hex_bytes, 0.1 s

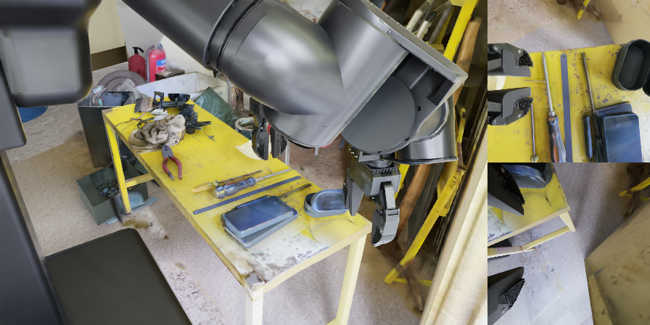R 235 489 560, 1 100 0, 19 0 -98, 81. L 71 481 864, 6 99 -13, -89 0 -45, 17. Camera 535, 0 51 86, 100 0 0

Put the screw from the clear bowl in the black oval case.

8008008008008008000147FE7FB8017F78047FAC80
